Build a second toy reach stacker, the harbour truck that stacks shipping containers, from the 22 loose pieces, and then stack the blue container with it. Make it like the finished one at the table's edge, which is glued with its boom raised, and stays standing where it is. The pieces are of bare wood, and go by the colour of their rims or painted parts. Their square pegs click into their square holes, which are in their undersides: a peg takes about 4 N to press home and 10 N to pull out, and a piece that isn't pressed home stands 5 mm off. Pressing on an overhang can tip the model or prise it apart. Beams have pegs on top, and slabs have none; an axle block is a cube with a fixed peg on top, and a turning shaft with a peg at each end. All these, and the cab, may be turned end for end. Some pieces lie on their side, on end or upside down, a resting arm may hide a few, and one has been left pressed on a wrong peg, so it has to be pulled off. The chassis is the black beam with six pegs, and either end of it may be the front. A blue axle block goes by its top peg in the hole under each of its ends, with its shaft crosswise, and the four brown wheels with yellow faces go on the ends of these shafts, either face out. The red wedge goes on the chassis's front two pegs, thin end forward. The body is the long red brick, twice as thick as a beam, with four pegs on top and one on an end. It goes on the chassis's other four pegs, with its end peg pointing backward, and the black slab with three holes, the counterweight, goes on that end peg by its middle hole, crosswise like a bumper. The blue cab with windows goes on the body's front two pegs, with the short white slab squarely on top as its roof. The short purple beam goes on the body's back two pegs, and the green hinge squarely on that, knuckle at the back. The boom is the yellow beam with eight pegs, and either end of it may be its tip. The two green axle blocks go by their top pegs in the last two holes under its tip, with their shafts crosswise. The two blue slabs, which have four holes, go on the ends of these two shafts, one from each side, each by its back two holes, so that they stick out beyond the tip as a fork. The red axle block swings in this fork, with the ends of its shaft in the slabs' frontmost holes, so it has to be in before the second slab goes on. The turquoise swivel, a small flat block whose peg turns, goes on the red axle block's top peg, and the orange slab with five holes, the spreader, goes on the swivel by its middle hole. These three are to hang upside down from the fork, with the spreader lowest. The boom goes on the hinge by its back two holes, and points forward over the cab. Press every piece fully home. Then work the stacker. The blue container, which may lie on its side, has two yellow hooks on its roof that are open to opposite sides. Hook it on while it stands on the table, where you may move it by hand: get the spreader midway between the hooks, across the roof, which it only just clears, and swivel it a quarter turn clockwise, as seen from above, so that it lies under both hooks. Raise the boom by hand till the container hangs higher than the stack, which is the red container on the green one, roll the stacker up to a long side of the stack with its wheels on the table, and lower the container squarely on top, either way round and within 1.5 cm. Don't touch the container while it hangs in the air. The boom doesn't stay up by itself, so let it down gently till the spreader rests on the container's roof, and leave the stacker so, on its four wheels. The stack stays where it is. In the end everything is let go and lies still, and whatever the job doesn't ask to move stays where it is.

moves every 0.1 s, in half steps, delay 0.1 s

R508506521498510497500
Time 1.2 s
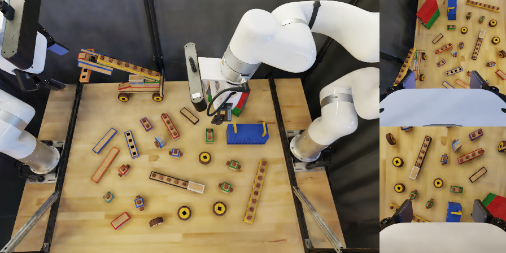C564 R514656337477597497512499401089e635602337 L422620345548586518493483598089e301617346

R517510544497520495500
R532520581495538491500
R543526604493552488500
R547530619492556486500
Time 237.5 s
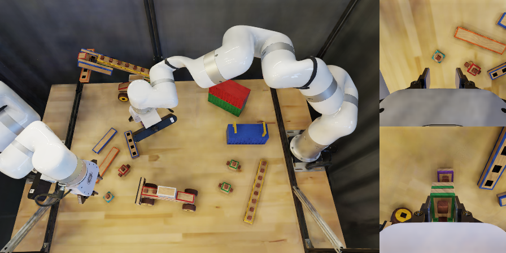C564 R447731370486596522585500553031e557632357 L416711294499600500487500401044e333602344

R495530503
R499512503
hold
hold
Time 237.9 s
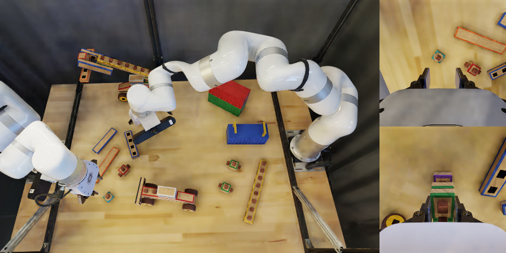C564 R446736371486597522584500554031e555635357 L416711294499600500487500401044e333602344

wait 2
R500502500
R500504500
R501506502
R501508502
R501510502
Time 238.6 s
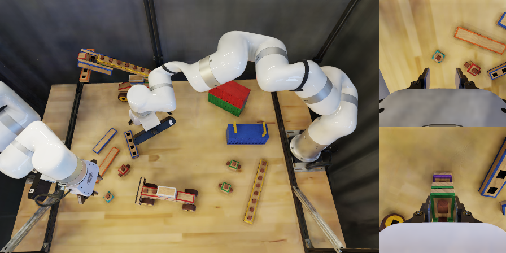C564 R446737371486597522584500555031e555636357 L416711294499600500487500401044e333602344

R503510501
R502508499
R503506501
R504506500
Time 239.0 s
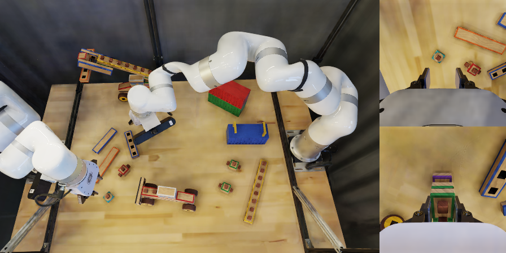C564 R446737371485596522584500554031e554636357 L416711294499600500487500401044e333602344

R504506500
R504506500
R504506500
R503506501
R503506501
R504508500
R506508499
R506508499
R506508499
R506508499
R506508499
R506508499
R504508500
R504508500
R504508500
R503500501
R498494501
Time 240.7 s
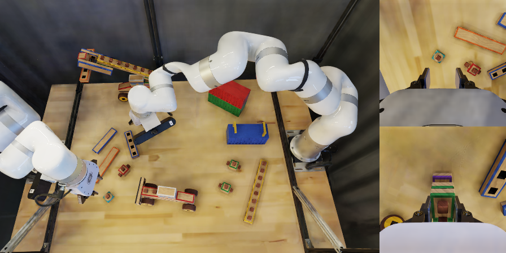C564 R446737371485596522584500554031e555636357 L416711294499600500487500401044e333602344

R497496499
R497496499
R499500498
R499502498
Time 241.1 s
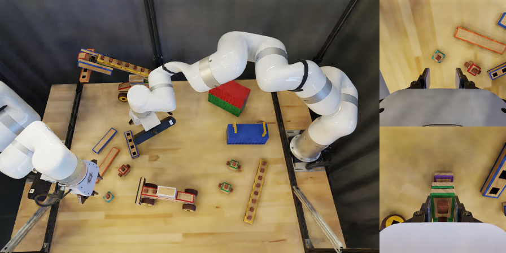C564 R446737371486597522584499554031e554636357 L416711294499600500487500401044e333602344

R499504498
R502508499
R502506499
R504506500
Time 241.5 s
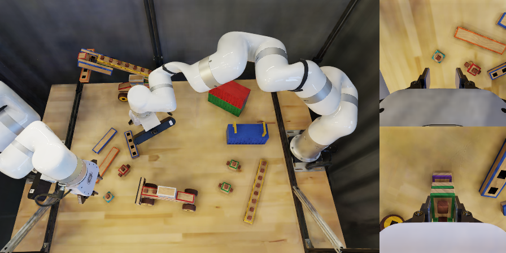C564 R446737371485596522584500554031e554636357 L416711294499600500487500401044e333602344

R504506500
R504506500
R504506500
R504506500
R503506498
R503506498
R500500500
R498494501
R500496500
R501498497
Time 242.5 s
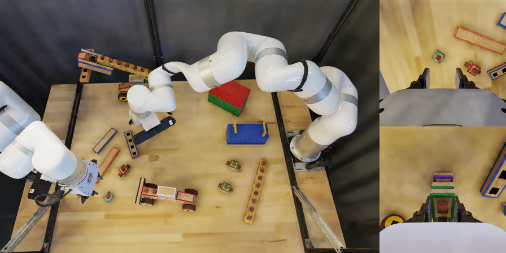C564 R446737371486597522584499554031e554636357 L416711294499600500487500401044e333602344

R501498497
hold
R500498500
R500500500
R500504500
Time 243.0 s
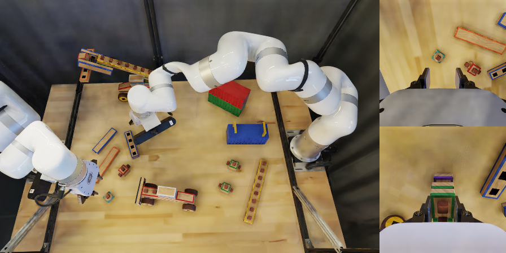C564 R447737371486597522584499554031e554636357 L416711294499600500487500401044e333602344

R502508499
R502506499
R503506501
R503506501
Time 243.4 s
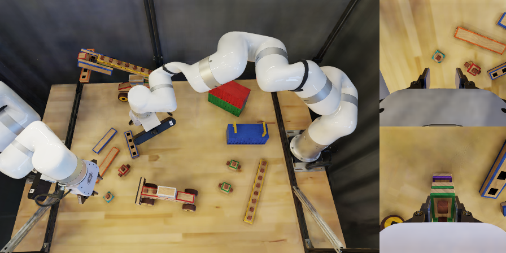C564 R446737370486596522584500554031e554636357 L416711294499600500487500401044e333602344

R503506501
R503506501
R503506501
R503506501
R503506501
R505508501
R507510500501502497490
R507508500
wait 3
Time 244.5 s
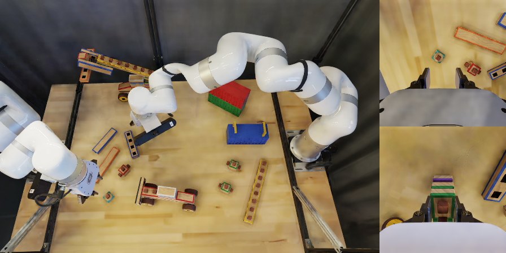C564 R447739370487597522584499554031e554636357 L416711294499600500487500401044e333602344

R498506501
R498510501
R500514500
R504516500
R507516500
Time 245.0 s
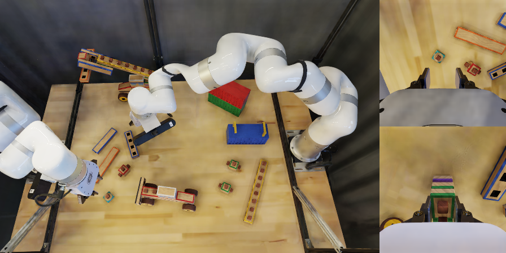C564 R446739371486596523584499554031e554637357 L416711294499600500487500401044e333602344

R507516500
R509516499
R509516499
R509514499
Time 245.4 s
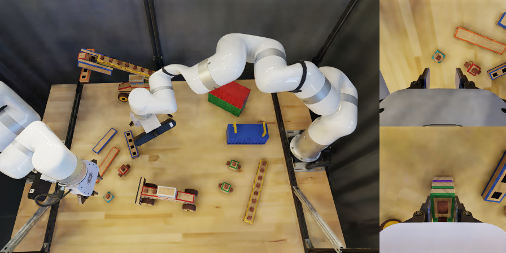C564 R446740371486596523584500554031e554637357 L416711294499600500487500401044e333602344

R509512499
R509512499
R509512499
R507512500
R507512500
R509512499
R509512499
R509516499500500496490
R511518498
R511518498
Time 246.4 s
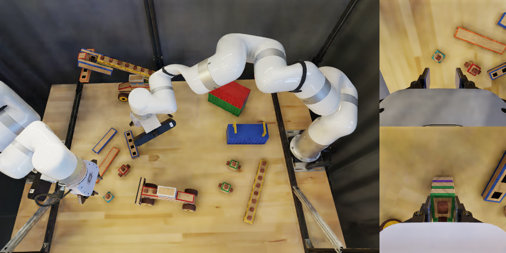C564 R446740371486596523584500554031e554637357 L416711294499600500487500401044e333602344

R511518498
R511518498
R511518498
R511518498
R511518498
R511518498
R511518498
R507508500
R503500501499500498490
R502478499
R502458499
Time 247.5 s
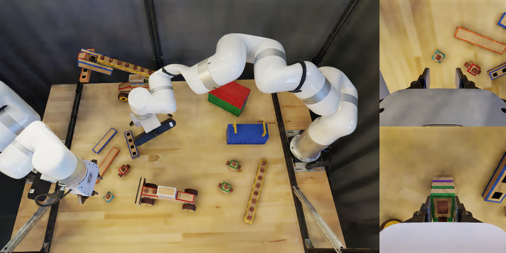C564 R447740371487597522584499554031e554636357 L416711294499600500487500401044e333602344

R498434473499490503490
R503428450498484501490
R510436411497474499490
R510448384497464499490
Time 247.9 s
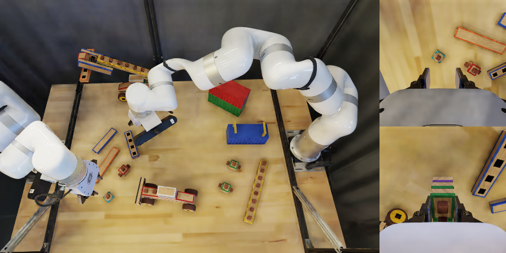C564 R448728364486597521579499561031e558630355 L416711294499600500487500401044e333602344

R517454371497462499490
R518454373497462499490
R517454376500462500490
R517454376500462500490
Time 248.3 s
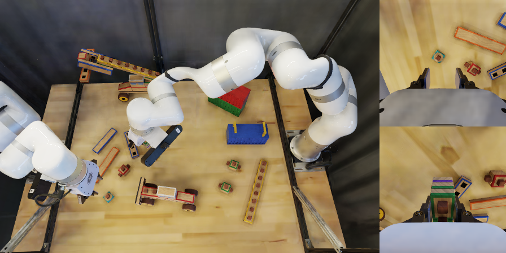C564 R451719341482597515562499579031e562624351 L416711294499600500487500401044e333602344

R517454376498462501490
R515454377499464503490
R517454376499462503490
R516454374499462503490
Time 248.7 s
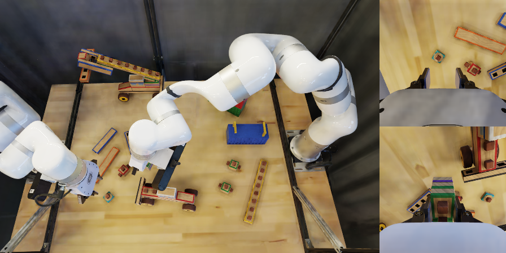C564 R455709312478597509534499594031e565620345 L416711294499600500487500401044e333602344

R513474401499470503490
R513494420499476503490
R515532463501488502490
R516556484
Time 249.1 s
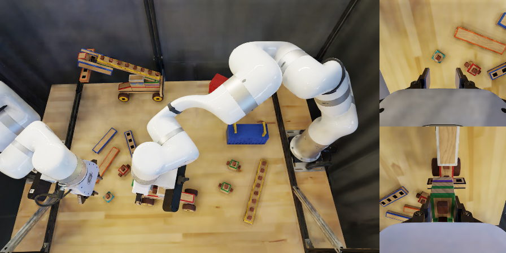C564 R457705293474597504514500599031e566620341 L416711294499600500487500401044e333602344

R514554501
R510536501
R504514500
R503506501
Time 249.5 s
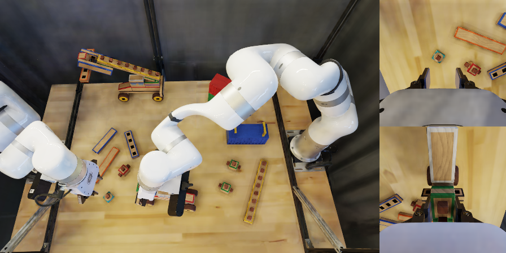C564 R459713292474597504513500599031e565621340 L416711294499600500487500401044e333602344

hold
hold
R504504500
R507506500
R505504501
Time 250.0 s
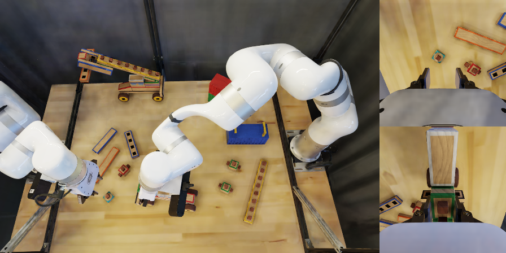C564 R460714292474597504513500599031e565620340 L416711294499600500487500401044e333602344

hold
R500502500
R500504500
R500506500
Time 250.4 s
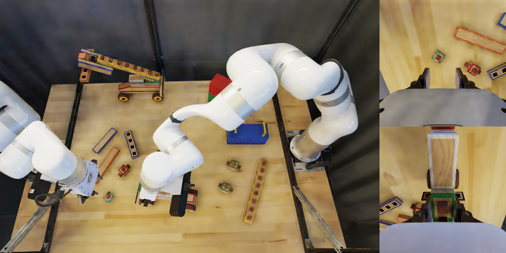C564 R460715292474597504513500599031e565620340 L416711294499600500487500401044e333602344

R503510501
R503506501
hold
hold
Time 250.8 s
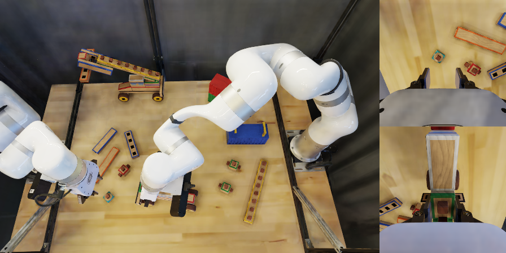C564 R461716292474597504513500599031e565620340 L416711294499600500487500401044e333602344

hold
R501508502
R501514502
R501516502501500497490
R504516502
